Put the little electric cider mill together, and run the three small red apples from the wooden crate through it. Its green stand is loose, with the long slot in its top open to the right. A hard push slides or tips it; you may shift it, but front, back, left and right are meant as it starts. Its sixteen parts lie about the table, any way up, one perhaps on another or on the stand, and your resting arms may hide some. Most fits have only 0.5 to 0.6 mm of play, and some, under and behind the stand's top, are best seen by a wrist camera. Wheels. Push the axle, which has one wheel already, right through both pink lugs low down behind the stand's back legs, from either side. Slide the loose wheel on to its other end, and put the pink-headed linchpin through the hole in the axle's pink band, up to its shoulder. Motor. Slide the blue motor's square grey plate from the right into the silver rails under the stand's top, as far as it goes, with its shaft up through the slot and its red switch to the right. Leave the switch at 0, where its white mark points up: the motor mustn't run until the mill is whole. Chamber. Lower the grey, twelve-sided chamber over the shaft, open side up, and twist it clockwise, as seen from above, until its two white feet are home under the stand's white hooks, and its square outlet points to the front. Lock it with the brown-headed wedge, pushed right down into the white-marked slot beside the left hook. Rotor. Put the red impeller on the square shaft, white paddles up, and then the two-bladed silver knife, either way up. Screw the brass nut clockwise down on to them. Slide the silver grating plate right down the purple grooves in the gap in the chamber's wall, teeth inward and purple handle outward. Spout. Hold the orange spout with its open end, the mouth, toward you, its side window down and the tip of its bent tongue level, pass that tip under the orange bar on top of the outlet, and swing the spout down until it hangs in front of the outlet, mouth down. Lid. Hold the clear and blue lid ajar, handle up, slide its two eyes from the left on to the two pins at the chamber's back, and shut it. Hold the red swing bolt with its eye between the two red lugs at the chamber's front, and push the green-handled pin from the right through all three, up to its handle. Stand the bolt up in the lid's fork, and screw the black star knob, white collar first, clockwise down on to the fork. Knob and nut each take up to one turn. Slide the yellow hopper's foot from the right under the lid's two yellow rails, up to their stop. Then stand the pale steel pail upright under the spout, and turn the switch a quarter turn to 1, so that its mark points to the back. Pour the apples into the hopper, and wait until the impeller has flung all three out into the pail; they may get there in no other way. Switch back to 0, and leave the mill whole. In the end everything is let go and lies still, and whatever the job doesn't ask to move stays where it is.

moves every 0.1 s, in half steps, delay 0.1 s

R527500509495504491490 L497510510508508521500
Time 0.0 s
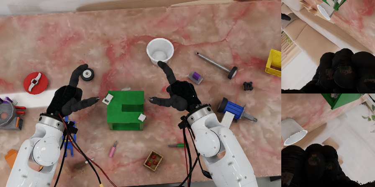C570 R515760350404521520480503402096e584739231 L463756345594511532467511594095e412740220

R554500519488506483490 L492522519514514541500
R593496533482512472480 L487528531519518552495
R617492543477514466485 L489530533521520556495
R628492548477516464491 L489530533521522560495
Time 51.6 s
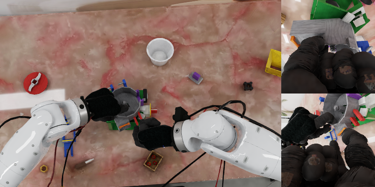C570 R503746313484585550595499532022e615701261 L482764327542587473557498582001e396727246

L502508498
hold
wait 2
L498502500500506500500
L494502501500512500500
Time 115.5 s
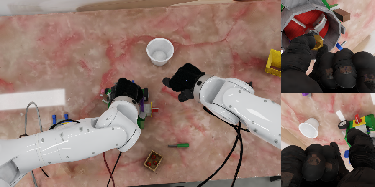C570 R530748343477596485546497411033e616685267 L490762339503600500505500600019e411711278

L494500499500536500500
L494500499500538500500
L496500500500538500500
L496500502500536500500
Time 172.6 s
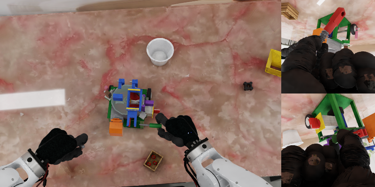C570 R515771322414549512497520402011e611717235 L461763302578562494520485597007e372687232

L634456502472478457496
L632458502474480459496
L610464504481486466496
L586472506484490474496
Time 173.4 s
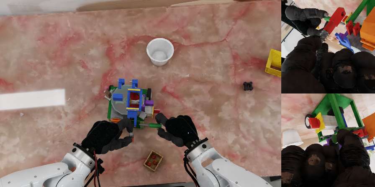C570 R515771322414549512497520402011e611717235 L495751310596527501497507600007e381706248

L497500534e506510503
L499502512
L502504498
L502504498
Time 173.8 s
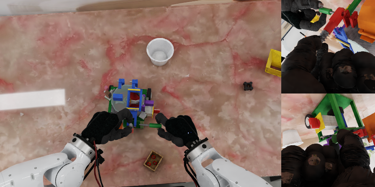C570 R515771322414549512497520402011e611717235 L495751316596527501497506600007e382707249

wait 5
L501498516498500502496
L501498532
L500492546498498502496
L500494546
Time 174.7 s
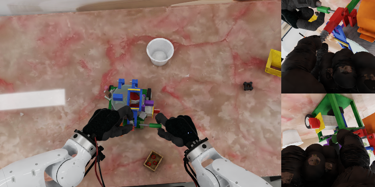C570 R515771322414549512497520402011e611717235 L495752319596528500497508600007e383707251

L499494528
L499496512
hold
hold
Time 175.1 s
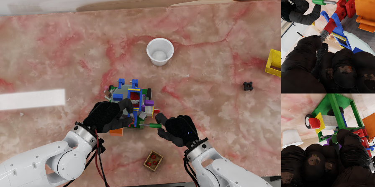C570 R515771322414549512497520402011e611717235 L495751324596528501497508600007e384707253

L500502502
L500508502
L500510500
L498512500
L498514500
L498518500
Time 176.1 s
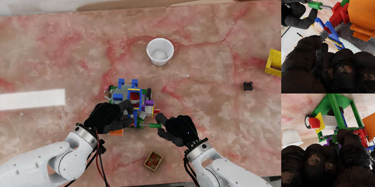C570 R515771322414549512497520402011e611717235 L495755324596528501497509600007e385709253

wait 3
L500506498
L500508498
L500506498
hold
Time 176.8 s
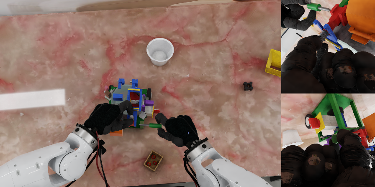C570 R515771322414549512497520402011e611718235 L495756324596528501496509600007e386709253

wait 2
R494500501
R488500501
R490500501
R490500501
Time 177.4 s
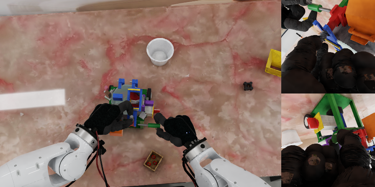C570 R513771322414549512497520402011e610718235 L495756324596528501496509600007e386709253

R488500503
R488500503
R490500503
R490500501
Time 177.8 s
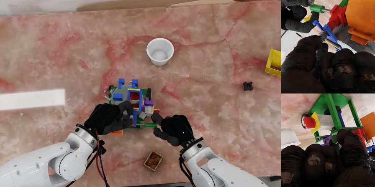C570 R511770322414549512497520402011e609720235 L495756324596528501496509600007e386709253

R490500501
R488500501
R484500501
R486498499
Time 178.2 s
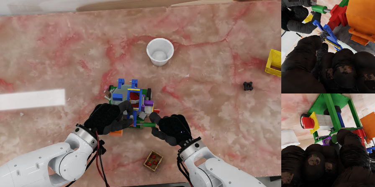C570 R510771322414549513497520402011e608721236 L495756324596528501496508600007e386709253

R500500500500500500500
R500500500
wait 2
R504500498
R508500499
R506500499
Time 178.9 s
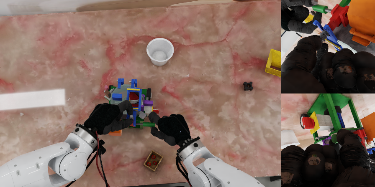C570 R509771323414550513497520402011e608722236 L495756324596528501496508600007e386709253

R504500498
hold
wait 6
R498498500498504498500
R494498497496510496500
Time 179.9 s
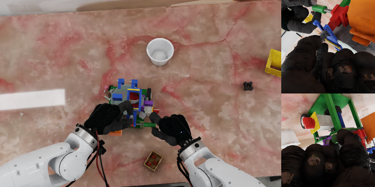C570 R510771322414550513496520402011e608721236 L495756324596528501496508600007e386709253

R488498497498506498500
R482498498
R484500501
R500500500
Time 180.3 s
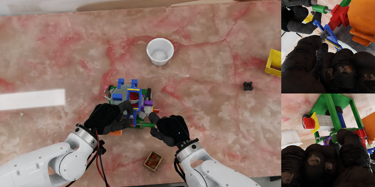C570 R509771322416552516493519402011e607722235 L495756324596528501496508600007e386709253

R500500500500500500500
hold
hold
hold
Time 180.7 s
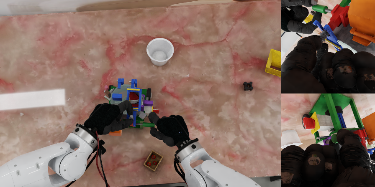C570 R509771322416552516493519402011e607722235 L495756324596528501496508600007e386709253

hold
R504500500
R508500499
R506500499
R504502500
hold
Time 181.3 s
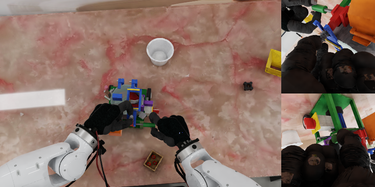C570 R509771322416552516493519402011e607722235 L495756324596528501496508600007e386709253

hold
R498500500496502500500
R494498501492502499500
R490498501494502499500
R484496503
R488496503
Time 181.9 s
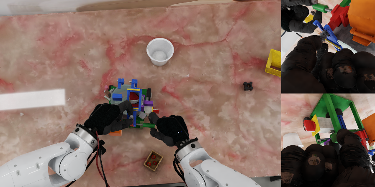C570 R509771322417553515492515402011e607722235 L495756324596528501496508600007e386709253

R500500500500500500500
R500500500
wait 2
L496500500
L494498497
L494498497
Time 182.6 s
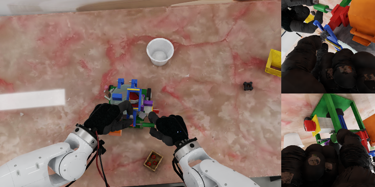C570 R509772323417553516491515402011e606723236 L495756324596528501496508600007e386709253

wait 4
L498498504
L498498504
L498498504
L498500504
L498500504
hold
hold
R498496500496500496500
R494494497493500489500
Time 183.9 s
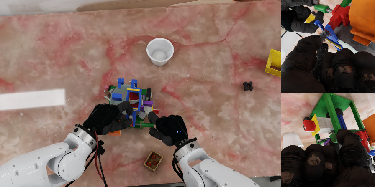C570 R508772323417554515492515401011e606723236 L494755323596528501497509600007e385709253

R488494499497498494500
R484496499
R490498499
R488498499
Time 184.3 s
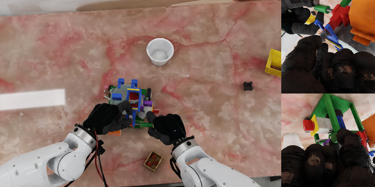C570 R507771323419557514492513401011e606723237 L494755323596528501497509600007e385709253

R486498499
R482498500
R482498500
R482498500
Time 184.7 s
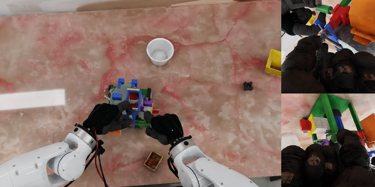C570 R505771323419557514492513401011e605724238 L494755324596528501497509600007e385709253

R482500500
R500500500
R500500500500500500500 L502500496
L502500496
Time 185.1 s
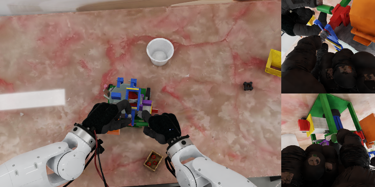C570 R504771323419557514492513401011e604726238 L494755324596528502496508600007e385709253

L502500496
hold
hold
R494500499
R488500501
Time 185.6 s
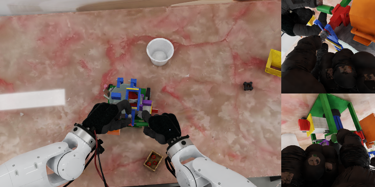C570 R504771323419557514492513401011e604726238 L494756324596528502496508600007e385709253

R488500501
R500500500
R500500500500500500500 L504500496
L504500496
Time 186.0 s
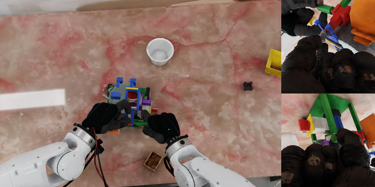C570 R503771324420558515492513401010e603726239 L493755324596529502495508600007e385708252

L504500496
L504500496
L504500496
R494500499 L504500496
R488500501 L504500496
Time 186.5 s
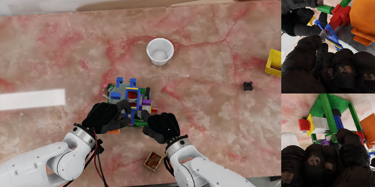C570 R503771324420558515491514401010e603726239 L493755324596529502495508600007e385708252

R488500501 L504500496
R500500500500500500500 L504500496
R500500500 L505500494
L505500494
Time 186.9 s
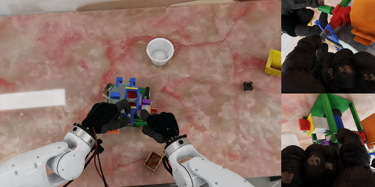C570 R503771324420558516491514401010e602727239 L493755325596529502495508600007e385708252

L505500494
R500500498 L505500494498502498514
R502498498 L505500494498502498505
L505500494498502498507
R502498496 L494504503
R502498496 L493502505
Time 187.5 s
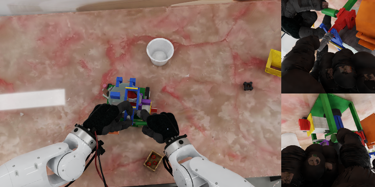C570 R503771324420558516491514401010e602727239 L494755323596527500497509600011e385709252

L495502506
L495502506
L493502505
L496500504
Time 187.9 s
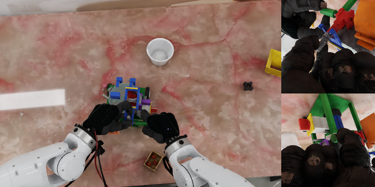C570 R503771324420558515491514401010e603727239 L494756323596527500497509600011e385709252

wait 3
R494500499
R488500501500500498500
R488500501
R488498501
R490500501
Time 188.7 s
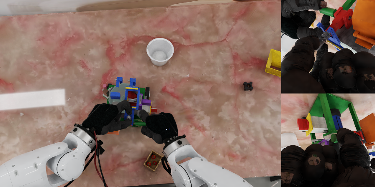C570 R502771324421559516491514401010e602727239 L494756323596527501497509600011e385709252

R488500501
R488500501
R490500501
R494500501
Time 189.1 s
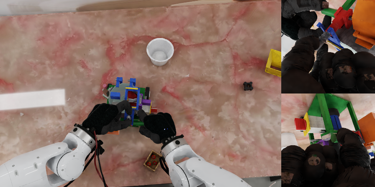C570 R500771324421559516491514401010e601728240 L494756323596527501497509600011e385709252

hold
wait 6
R500500500500500500506 L500500502
R500500500500500500506 L500500504
R504500500500500500514 L499500506
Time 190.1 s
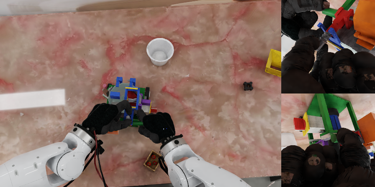C570 R500771324421559515491514401010e601728240 L494756324596527501497509600011e385709252

R508502501500500500512 L501500506
R512500499500500500513 L502500504
R516498499500502498508 L502500504
R522480496500502498505
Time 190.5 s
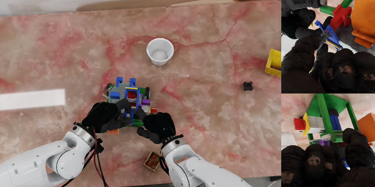C570 R500771324421559515491514401025e601728240 L493756325596528501496509600011e385709253

R527462492
R527460492 L504498498
R525466492 L504498498
R516482495
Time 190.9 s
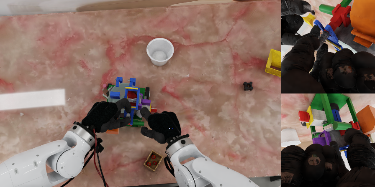C570 R504764323421559515491514401027e605724239 L493756325596528501496509600011e385709253

R510494499
R506502501
R506502501
R504502500
R504502500
R504502498
hold
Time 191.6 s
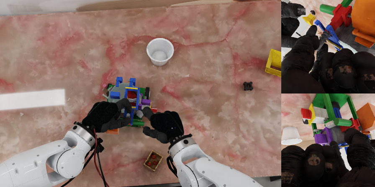C570 R505762322421559516491514401027e607722239 L494756325596527501496509600011e385709253

hold
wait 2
R527508515499498492500
R556516527497498486500
R594526547498500474500 L498502500
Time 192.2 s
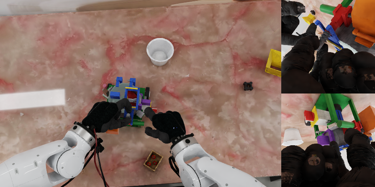C570 R509764323423562514492513401027e609720240 L494756325596527501496509600011e385709253

R615532557497500468500 L496504500
R629532564495498465500 L494502501500500500507
R630530566495498463500 L490500501500500502507
R630532568497500464505 L482482500
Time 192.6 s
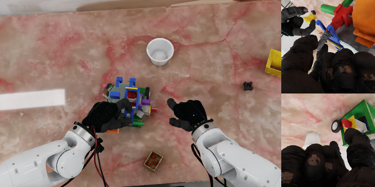C570 R530770333437577510496510401027e615710243 L493756325596527501497509600015e385708253

R626532566497500466505 L476462502
R629532564497500466505 L476456504
R628530566495500465500 L478460504
R629532564495500465500 L486478501
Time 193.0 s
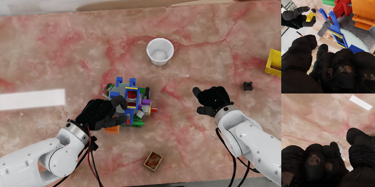C570 R555778345457590507499507400032e618704247 L489749325596528500497510599017e382704251

R627530564495500467500 L494492501
R625532564495500467500
R621532563495500467500e479526528
R613530561495500469505e475530530
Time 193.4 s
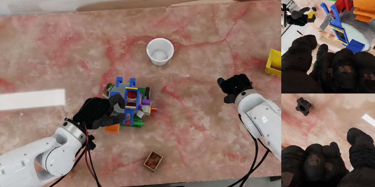C570 R580784356481598503503503400033e616704252 L488747325596528501497509600017e381703250

R605528556496502474505
R578520543498502480500
R551516531497500488500
R520508518
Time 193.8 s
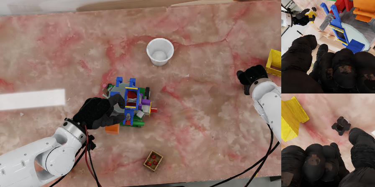C570 R599790365498600500503500400037e612709257 L488747325596528501497509600017e381703250

R505502509
R496500502
R496500502
hold
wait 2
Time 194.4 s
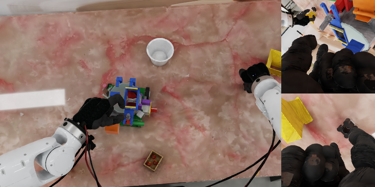C570 R601790367499600499503499400037e611709259 L488747325596528501497509600017e381703250

hold
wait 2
R506528499
R512554499500502498500
R511558495
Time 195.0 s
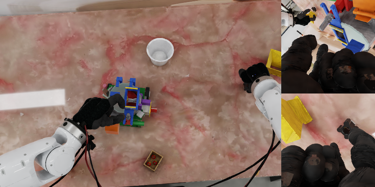C570 R602793367500600500503500400037e610710259 L488747325596528501497509600017e381703250

R504542496
R500520500500500500493
R496508502500500500493
R494502503502500500494
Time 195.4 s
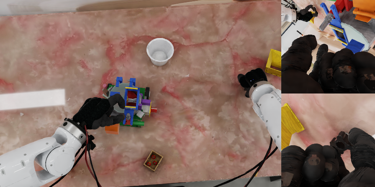C570 R602800367500600499503499400034e608714261 L488747325596528501497509600017e381703250

R494502501
R496502500500500500484
R498502498500500500485
R500502498500500500493
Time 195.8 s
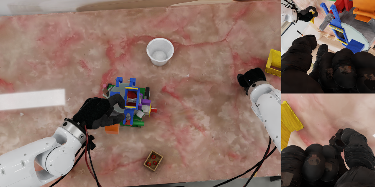C570 R602800367500600500502500400022e607714261 L488747325596528501497509600017e381703250

R500502498500500500494
R500502498500500500494
R500476498500500500504
R500448498
R504438502
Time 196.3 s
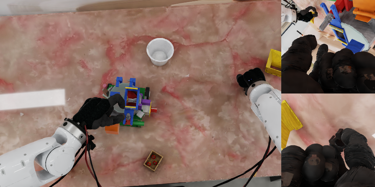C570 R601798367500600499503499400022e608713260 L488747325596528501497509600017e381703250

R506444503
R504470500
R504486500
R504498498
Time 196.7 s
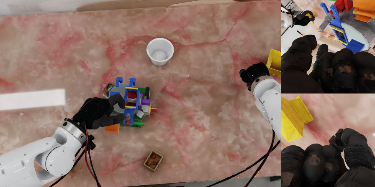C570 R601790367500600500503500400022e611709258 L488747325596528501497509600017e381703250

hold
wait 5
R477488492500486500500 L474492498
R453476482500472500500 L448484495
R420460471500452500500 L414474494
